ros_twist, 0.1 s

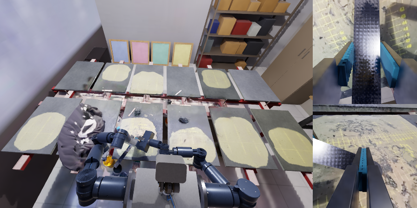R 379 232 53, 37 77 -52, 93 -33 17, 0. L 319 260 57, 12 -4 -99, -33 -94 0, 28. Camera -55 58 1063, 64 2 -77, 5 -100 2

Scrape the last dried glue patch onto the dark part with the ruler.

right_twist: {linear: {x: -0.063, y: 0.034, z: -0.006}, angular: {x: 0.02, y: 0.01, z: 0.10}}
right_gripper: {position: 0.000}
left_twist: {linear: {x: -0.050, y: 0.020, z: 0.002}, angular: {x: 0.03, y: 0.10, z: -0.09}}
left_gripper: {position: 0.000}
